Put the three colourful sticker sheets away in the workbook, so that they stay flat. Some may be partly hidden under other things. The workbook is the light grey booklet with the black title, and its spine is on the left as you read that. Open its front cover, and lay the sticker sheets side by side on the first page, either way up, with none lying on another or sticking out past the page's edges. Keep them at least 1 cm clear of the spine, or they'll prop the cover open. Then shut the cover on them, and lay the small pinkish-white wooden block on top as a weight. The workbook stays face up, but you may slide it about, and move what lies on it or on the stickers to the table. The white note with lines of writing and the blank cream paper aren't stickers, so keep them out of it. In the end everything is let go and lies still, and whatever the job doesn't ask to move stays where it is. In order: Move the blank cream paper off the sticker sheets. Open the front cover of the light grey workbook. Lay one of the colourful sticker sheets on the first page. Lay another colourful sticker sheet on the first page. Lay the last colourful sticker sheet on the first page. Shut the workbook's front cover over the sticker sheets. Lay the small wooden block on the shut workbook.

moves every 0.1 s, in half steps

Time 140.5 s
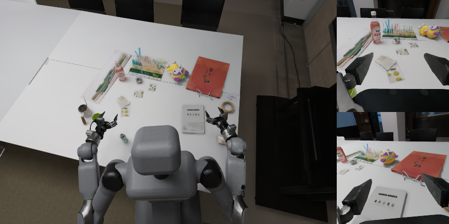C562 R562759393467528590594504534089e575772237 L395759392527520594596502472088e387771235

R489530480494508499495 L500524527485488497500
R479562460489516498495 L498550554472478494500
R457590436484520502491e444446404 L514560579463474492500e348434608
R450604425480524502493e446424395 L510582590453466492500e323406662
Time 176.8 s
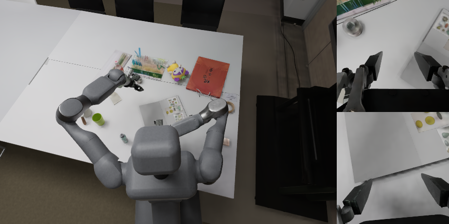C562 R471802375487586550599507514087e560719367 L438774449536585538575498434058e376677342

R448572452516510498500e330460536 L484496503
R481548469507504496500e403476516 Le519476502
R496516491 Le519476502
L494500501
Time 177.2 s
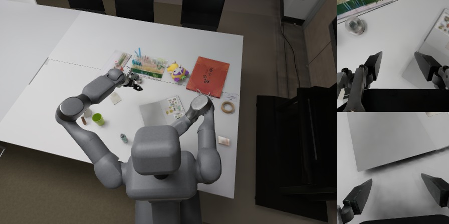C562 R467810370490583554599504511087e542715371 L438774449536585538575498434059e378675342

L496502501
hold
hold
hold
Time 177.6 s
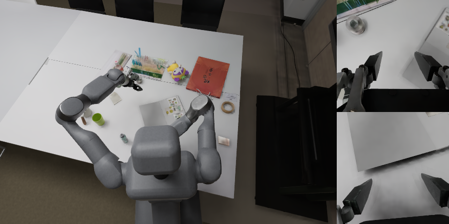C562 R467810370490583554599505511087e542715371 L437774449535585538575498434059e378675342

hold
hold
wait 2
R492522510
R488544519
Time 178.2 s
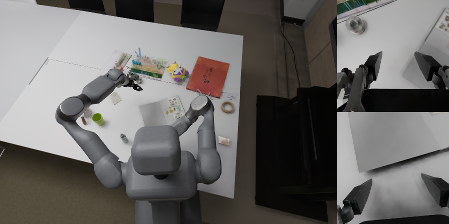C562 R466812371489583554599506511087e542716371 L437774449535585538575498434059e378674342

R490536529
R492518537
R495482534502498500500
R501456524502496500500
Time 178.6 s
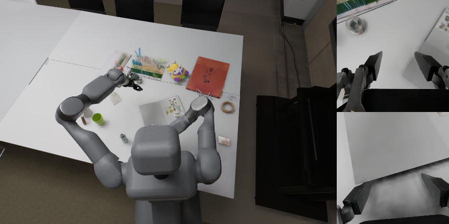C562 R464814377490584554599504512087e544716371 L437774449535585538575498434059e378674342

R515426519502490502500
R527408519505486503500
R541400526509480502481e588400480
R545398529511472502481e607390464
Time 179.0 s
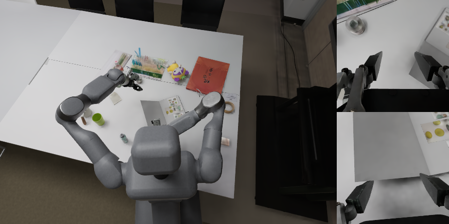C562 R469797380481582554596505526078e558702368 L437774449535585538575498434059e378674342

R568406538513472503460
R582418537513476503468
R604452534513484503472
R612480532513488505486
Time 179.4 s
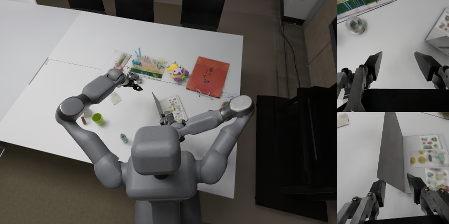C562 R484783388468575558590505544038e588692351 L437774449535585538575498434059e378674342

R618522523509490504504
R615544519507488503509e633554360
R607572511505482503521e613566356
R598588509505480505516
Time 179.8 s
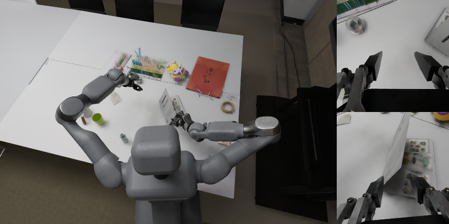C562 R502790393455568558581504558051e612699326 L437774449535585538575498434059e378674342

R587594503503484503513
R572592502500488502506
R549574501500494502500
R539560500500498500500e505522487
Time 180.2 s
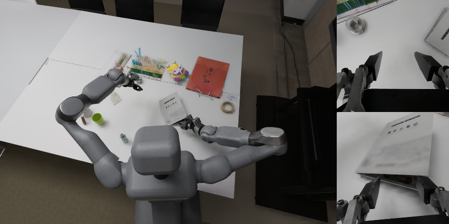C562 R514805393448566555575504566060e618705314 L437774449535585538575498434059e378674342

R527540484e509520477
R525526474
R523510464498498498500
R523502458495492497500
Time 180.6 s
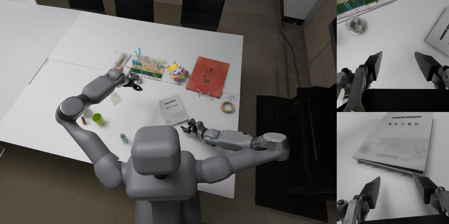C562 R518810387448567552573504568060e620707308 L437774449535585538575498434059e378674342

R518494480
R508494498
hold
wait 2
R529474481495496497500
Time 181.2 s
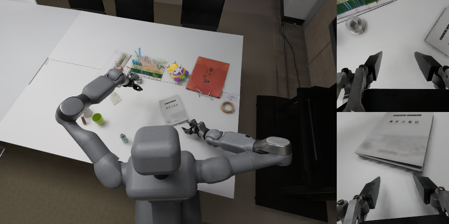C562 R521809384447569550572505570060e621709299 L437774449535585538575498434059e378674342

R557450463492490494500
R594442463494488491500
R614452460493484487500
R635470462495482485507e479510378
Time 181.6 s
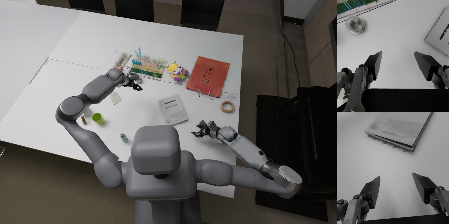C562 R538801373447577536560505580061e622716267 L437774449535585538575498434059e378674342

R643484462494480483507e482480420
R649500450489478480509
R646500449490478482506
R647498451490478482507
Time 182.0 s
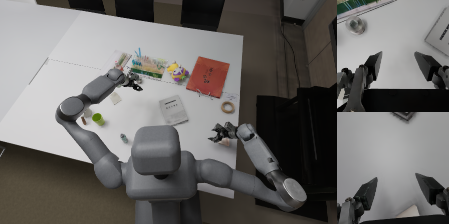C562 R566801361452585520544504590071e619712256 L437774449535585538575498434059e378674342

R644498449490478482505e495464487
R626498458492482483506e499462496
R610502459493484485500
R561502478496492493500
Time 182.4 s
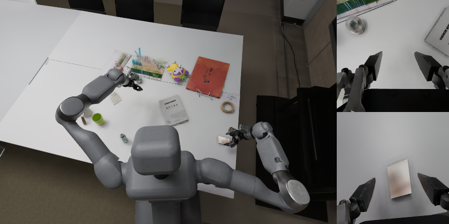C562 R588801352459591509531505595077e618708254 L437774449535585538575498434059e378674342

R522500497
hold
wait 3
R495532505
R490566510498498500500
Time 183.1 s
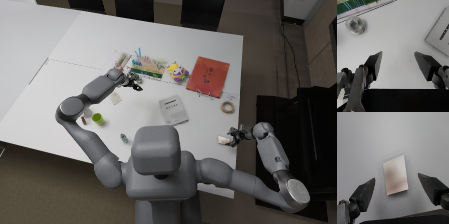C562 R589804354460591510532504595078e619707255 L437774449535585538575498434059e378674342

R490574502
R495564497
R499536496498500500461
R499514494498500500461
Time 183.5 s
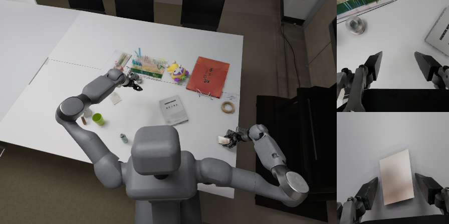C562 R589814354459591508531505595058e620707261 L437774449535585538575498434059e378674342

R500502500500500500471
R500502500500498500490e501490506
R500502500500498500491e501490506
R500502500500500500491
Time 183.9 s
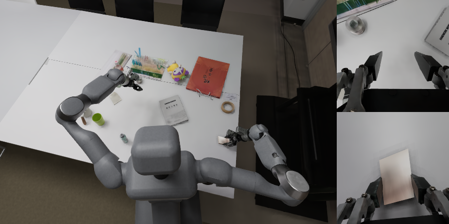C562 R589814354459591508530505595049e620706262 L437774449535585538575498434059e378674342

R500500500500500500491
hold
hold
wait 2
R494466501
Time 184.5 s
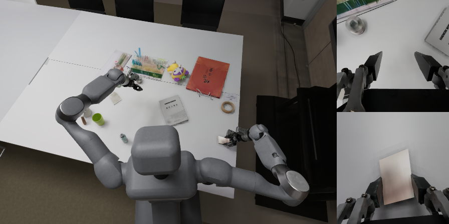C562 R588813353459591507530506595049e620706262 L437774449535585538575498434059e378674342

R489432505
R460428533
R434442554504498499490
R401466571503492497490
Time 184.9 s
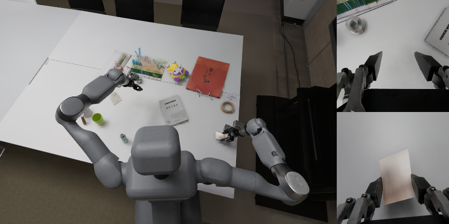C562 R580803360460592507531506595049e621707264 L437774449535585538575498434059e378674342

R386482585503490497490e519504604
R376486587502490500490e515508624
R379492580500490500490
R377492583500490500490
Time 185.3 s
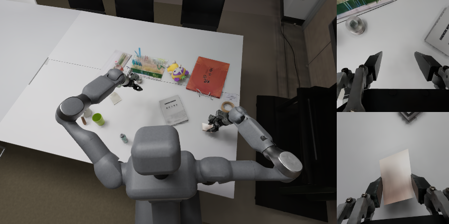C562 R557801377461592505526505596049e623710288 L437774449535585538575498434059e378674342

R380490586500492498490
R381486590502492498490
R379486591504492499490
R381486590502492500490
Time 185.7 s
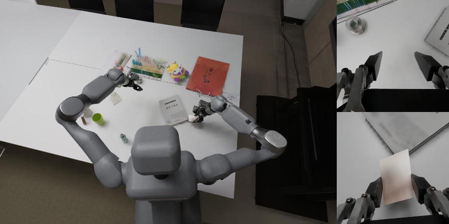C562 R533800394463593504522505597049e617714316 L437774449535585538575498434059e378674342

R382488588502492498490e438506635
R388494586e430484626
R397502578502496500490
R417518568
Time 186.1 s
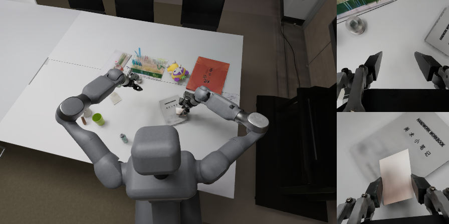C562 R511800410463593503519504598049e604713339 L437774449535585538575498434059e378674342

R423530560
R439536546e438500563
R447536537e442496552
R477528524
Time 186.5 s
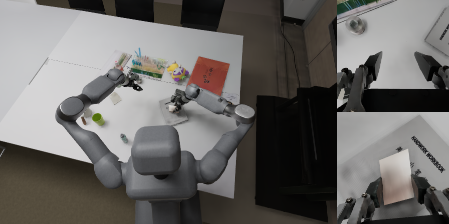C562 R499807419463593503519504598049e593714351 L437774449535585538575498434059e378674342

R492520510
R500512502
Re495490505
Re495488505
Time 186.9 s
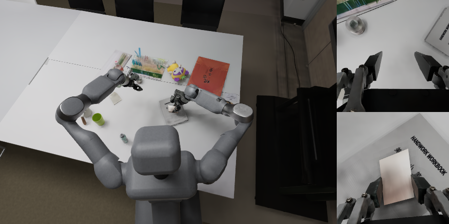C562 R499810419463593503519504598049e591714352 L437774449535585538575498434059e378674342

hold
hold
hold
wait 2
R500498500500498500526
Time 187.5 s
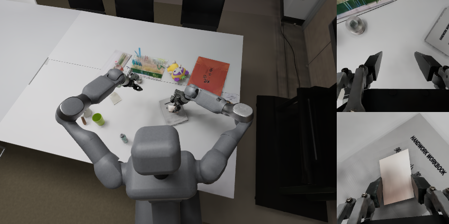C562 R499810419463593503519504598051e591713352 L437774449535585538575498434059e378674342

R500498500500498500526
R498498502500500500520
R498500500500500500506
hold
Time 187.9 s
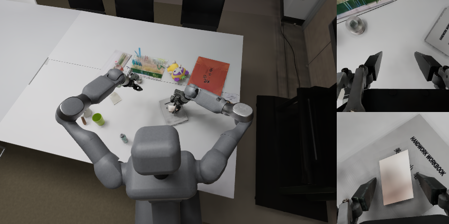C562 R499809419463593503518504598074e591712352 L437774449535585538575498434059e378674342

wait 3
R504464499
R508428498
R537412490502502510500
R564418475504504518500e577462423
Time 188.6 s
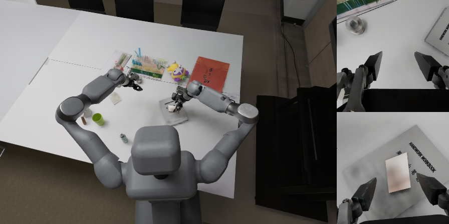C562 R503797417459591503518505598074e597708346 L437774449535585538575498434059e378674342

R601432459505508523500e599476386
R615436448506506527500
R608450451503506524500
R590460461504506520500
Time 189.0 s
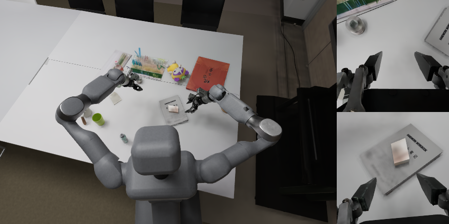C562 R523785408444583507521505598074e614706324 L437774449535585538575498434059e378674342

R547476479503504512500
R517492494
R498496498
hold
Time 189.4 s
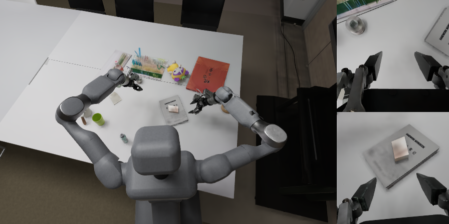C562 R527783406442581509522505597074e617707317 L437774449535585538575498434059e378674342

hold
hold
hold
hold
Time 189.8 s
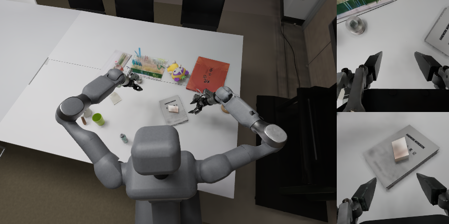C562 R527783406442581509522505597074e617707317 L437774449535585538575498434059e378674342

hold
hold
hold
hold
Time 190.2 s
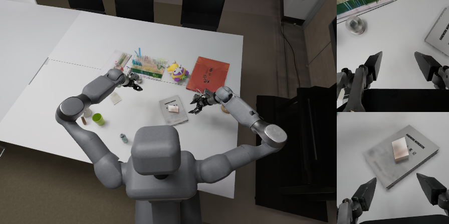C562 R527783406442581509522505597074e617707317 L437774449535585538575498434059e378674342

hold
hold
hold
